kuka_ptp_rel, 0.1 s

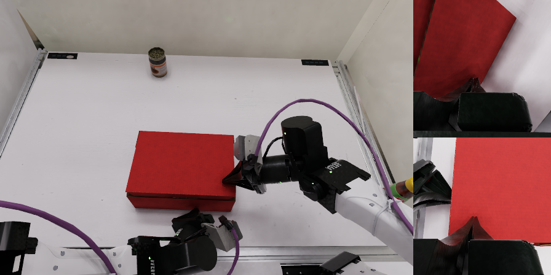R joints 25 69 39 -11 -55 -36, 212 -67 142, 5 92 -38, 100 -5 1, 0. L joints -82 92 32 19 -41 15, 166 0 39, 73 -46 -50, -68 -41 -61, 3. Camera -1 5 702, 51 -4 -86, -2 -100 4

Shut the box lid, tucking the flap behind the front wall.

R: PTP_REL {A1 0.13, A2 0.13, A3 -0.29, A4 0.25, A5 0.13, A6 -0.01}
L: GRIP(2.5)
